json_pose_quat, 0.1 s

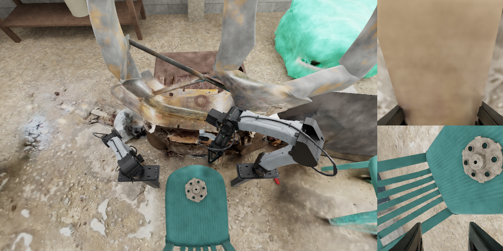R 28 -55 656, -62 41 -67, 54 -39 -74, 41. L 175 466 29, -4 -4 -100, 59 -81 1, 56. Camera -166 47 1362, 46 0 -89, -2 -100 -1
{"right": {"position": [0.028, -0.055, 0.656], "rotation": [0.356, -0.811, -0.421, 0.196], "gripper": 0.041}, "left": {"position": [0.175, 0.466, 0.029], "rotation": [0.012, 0.950, 0.310, -0.024], "gripper": 0.056}}

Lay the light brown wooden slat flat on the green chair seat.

{"right": {"gripper": 0.040}, "left": {"position": [0.189, 0.478, 0.096], "rotation": [0.004, 0.951, 0.310, -0.012], "gripper": 0.015}}
